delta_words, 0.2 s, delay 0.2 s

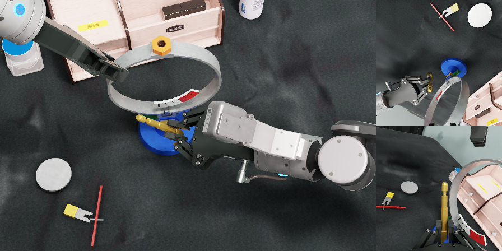R -22 739 364, -86 35 36, 25 -33 91, 10. L -98 617 394, 55 82 11, -60 30 74, 28. Camera 860, 0 89 45, 100 0 0

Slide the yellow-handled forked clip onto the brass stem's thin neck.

R left 1 up 10 away 8 tipnear 2 cw 11 tipleft 14 close 10 L left 16 down 17 near 16 tipnear 9 ccw 15 tipleft 1 close 1
